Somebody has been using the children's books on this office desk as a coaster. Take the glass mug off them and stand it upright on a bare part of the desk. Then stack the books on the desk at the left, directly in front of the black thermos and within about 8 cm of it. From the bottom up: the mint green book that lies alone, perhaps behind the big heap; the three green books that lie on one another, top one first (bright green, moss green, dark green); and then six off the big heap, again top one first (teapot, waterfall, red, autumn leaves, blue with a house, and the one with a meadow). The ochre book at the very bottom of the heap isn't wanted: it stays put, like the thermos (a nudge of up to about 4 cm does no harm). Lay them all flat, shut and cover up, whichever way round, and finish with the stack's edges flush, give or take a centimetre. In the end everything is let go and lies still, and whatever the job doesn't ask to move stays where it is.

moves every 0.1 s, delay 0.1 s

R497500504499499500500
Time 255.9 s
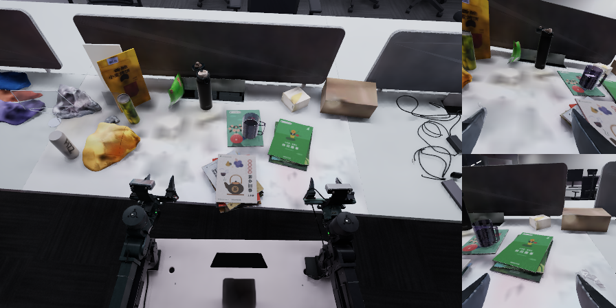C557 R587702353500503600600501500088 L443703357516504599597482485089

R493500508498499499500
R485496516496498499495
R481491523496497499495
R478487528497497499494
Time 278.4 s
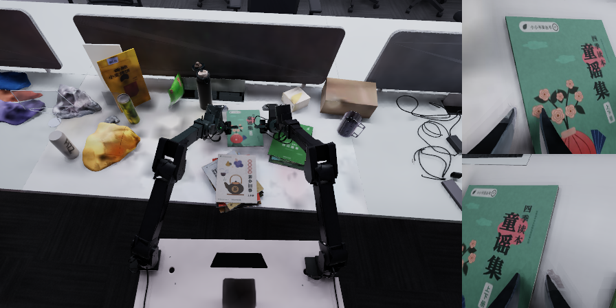C557 R542742444460572557591530527027 L501743442538572558593469478026

R502514492495500498500 L498510496
R501513491495501498500 L499511496
R500512492495501498500 L500512496
R497511491495500498500 L503512496
R494512491495500499500 L505511496498501501500
R488511490495498500500 L511510494497502500500
R481510488495496502500 L517508492497504498500
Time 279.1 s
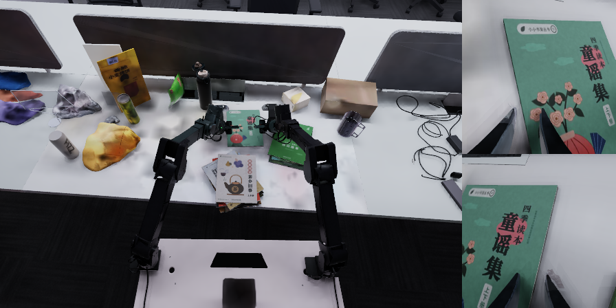C557 R542742444462572557592528526027 L503743443538571559593470477026

R468509484495492505500 L528503487498507495500
R461508481496489508500 L534499485498510493500
R463507482496489508500 L534499485498510493500
R462506482496489508500 L534497485498511493500
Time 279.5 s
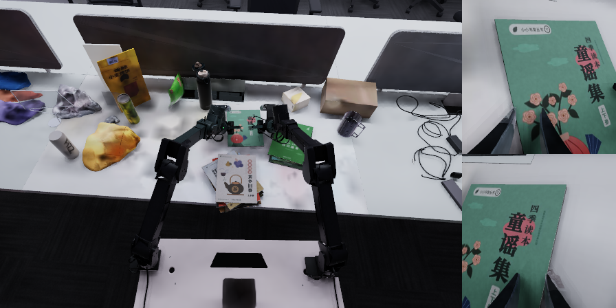C557 R540742444461572557592528527028 L504742442539571559592469476027

R461505482496488508500 L535496485499511492500
R461498483497488508500 L536490486500511492500
R461492483497488509500 L536483487500511491500
R460483484498488509500 L537473488501511491500
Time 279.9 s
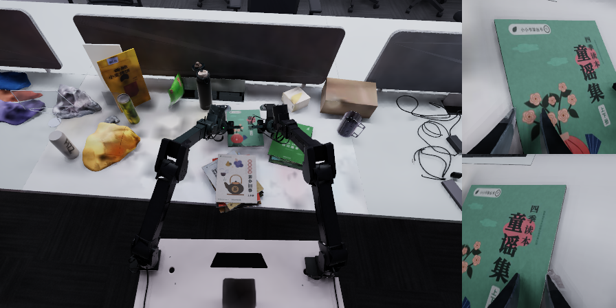C557 R540742444461572557592528527028 L504742442539571559592470476027

R460473486499488509500 L537464489502511491500
R460470487500488510500 L537461491504511490500
R460467490503488510500 L537458494505511489500
R460467493504488510500 L537463495506511489500
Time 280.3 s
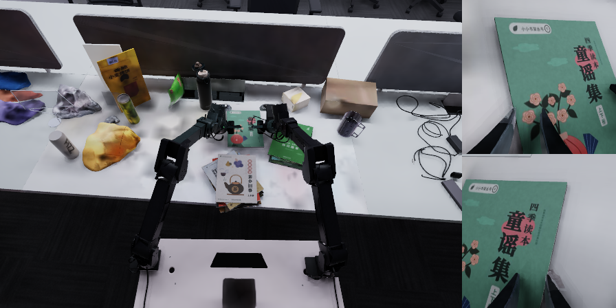C557 R540742442462575553592529526028 L505740441538573557592470477027

R459468494505488511500 L537468494505511490500
R459470494505488511500 L537471494505511490500
R459472494505488511500 L537472494505511490500
R459472494505488511500 L537473494505511489500
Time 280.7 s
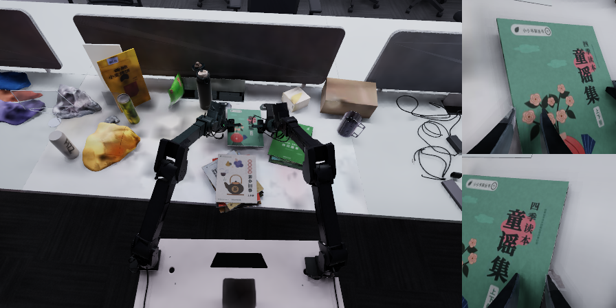C557 R540741442462575553592529525028 L505738441538572557592470476027

R459472494505488511500 L537473494505511489500
R459472494505488511500 L537473494505511490500
R459472494505488511500 L537473494505511490500
R456467494505488511500 L533469493505511490500
R456467494506488511500 L533470493505511490500
R456469494506488511500 L534471493504511489500
R456470493506488510500 L534474494504510490500
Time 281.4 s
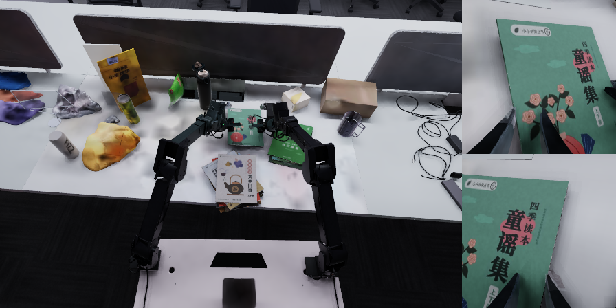C557 R540740442462575554592529525028 L504737441539572558592470476027

R457471493505488510500 L534475493504511490500
R457471494505488511500 L534475493504511490500
R457471493505487511500 L534475493504511490500
R457471493505487511500 L534475493504511490500
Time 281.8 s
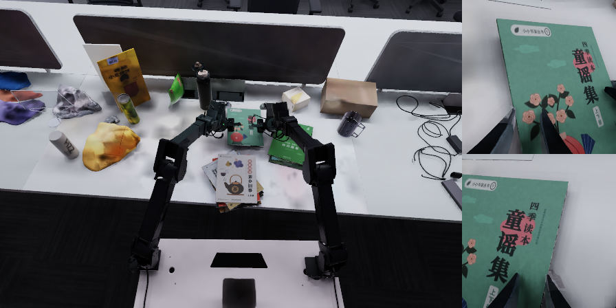C557 R540740442462575554592529525028 L504737441538572558592470476027

R456471493505487511500 L534475493504511489500
R455468493505484511500 L530472493504515490500
R453464493506480511500 L525469493504519490500
R444464491506479511500 L515466492504520491500
R437468487505480511500 L508465491504519491500
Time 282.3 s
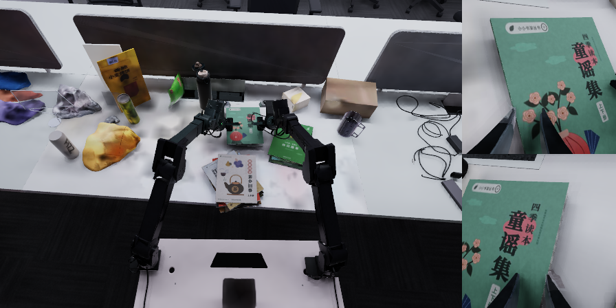C557 R538735443458574554591529531028 L502736441543573554590469470027

R429472484505484511500 L500465491505515491500
R424473482504486511500 L495467491505513490500
R422475483505488511500 L493470491505511490500
R424476483505490511500 L494471492505511490500
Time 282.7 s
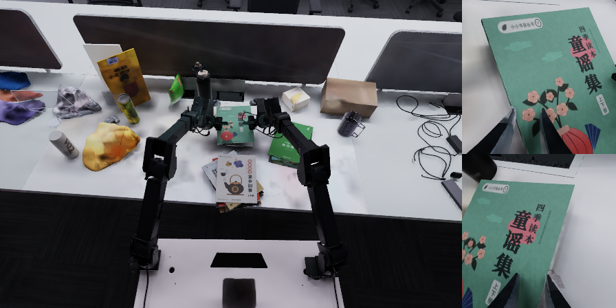C557 R524732441455572553589529536028 L488733439544574551589469468027

R426478483506490511500 L496473491506512490500
R426477483506490511500 L496474491506512489500
R431478484506492509500 L489477491506509492500
R455483493506499505500 L466488496504502498500
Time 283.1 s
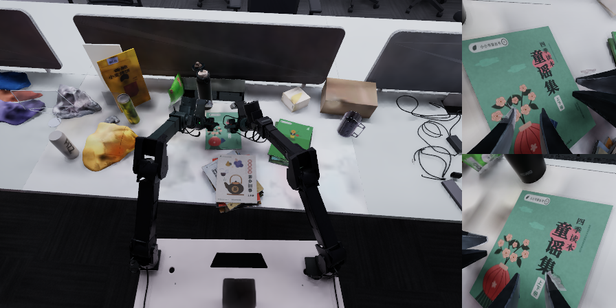C557 R498730433444566549582535546028 L484729435556568547582462458027

R468487500506503504500 L459493497503500500500
R466487499506503504500 L463493495503501499500
R461490495506501505500 L468498492503502499500
R461494493506501505500 L469503492503502499500
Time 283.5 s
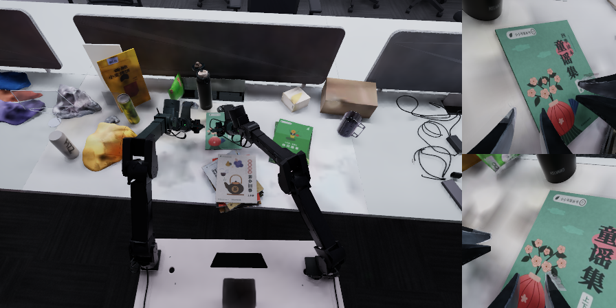C557 R487731431445565553583534545028 L468731432555569547583462460027

R467497495506501504500 L471506494504501499500
R472497498506502504500 L475505495504501499500
R479495501506502504500 L483504499504501499500
R485495503505501505500 L490503501504502499500
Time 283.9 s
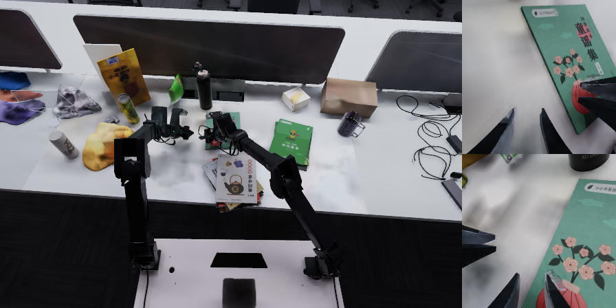C557 R477737427445563554583534545028 L458737429554569547583461461027

R491494505504501504500 L497503502504502499500
R495494506504501504500 L499506502503501499500
R497494505504500503500 L500506502
R496493505504500503500 L500503503
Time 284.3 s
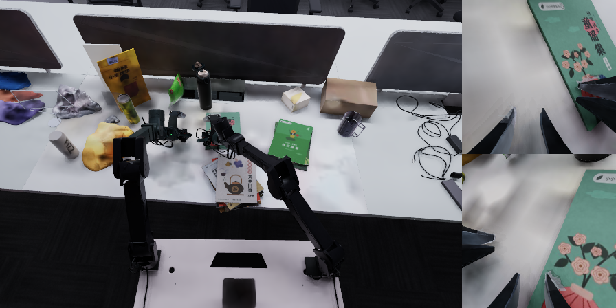C557 R476741427445563555583534544028 L457740429555569548583462460027

R497493505503500502500 L500501503
R498494505503500502500 L499501502501500500500
R507497508502503499500 L492501504501498502500
R515501511501506497500 L485501506501496504500
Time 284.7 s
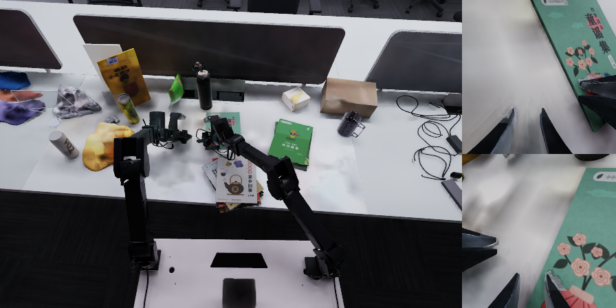C557 R476741428444562555583535544027 L457742429555569548583462460027

R523503514500508495500 L479501507501494506500
R531505516500510493500 L474501507501493507500
R528505515500509494500 L480501505501494506500
R526504511500507495500 L483500503501496504500
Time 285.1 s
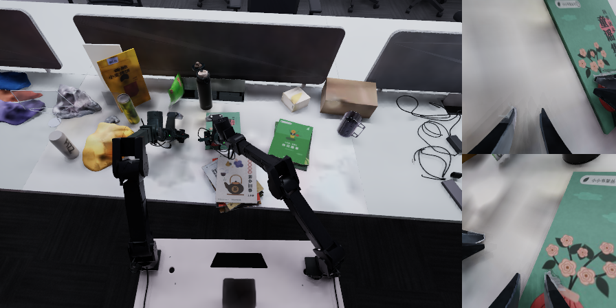C557 R480741430449563558586532540026 L452742430550570551586465463026

R525503508499505496500 L484499502500497504500
R524497508499505496500 L484493502500497503500
R520491507499504497500 L487487501500498503500
R515484505500504497500 L492480501
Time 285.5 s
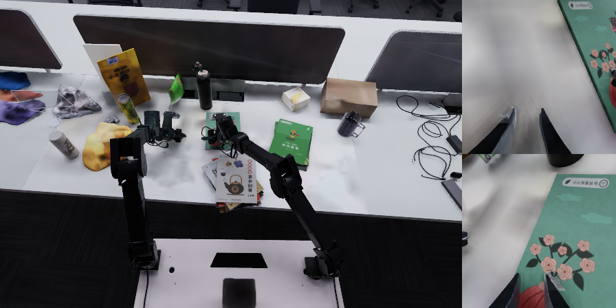C557 R484741431452565559587531538026 L448742430546572551588467466026

R511477505501502498500 L495473502
R505477505 L498477503
R501478505503501502500 L499486503
R499478506504500503500 L499492502
